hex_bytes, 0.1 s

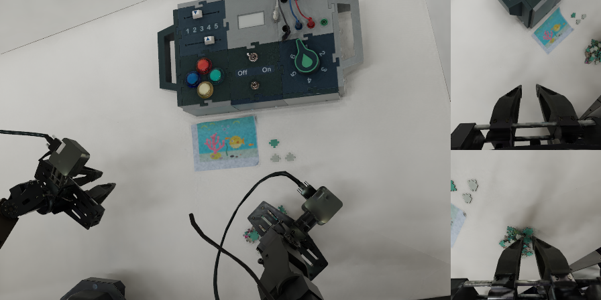R -124 832 -97, -7 100 5, 72 8 -69, 16. L -465 722 0, 23 94 24, 78 -3 -63, 30. Camera 859, -29 95 7, 96 29 0

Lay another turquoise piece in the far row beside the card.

8047FC806800800800D8D8008008008008008008FE
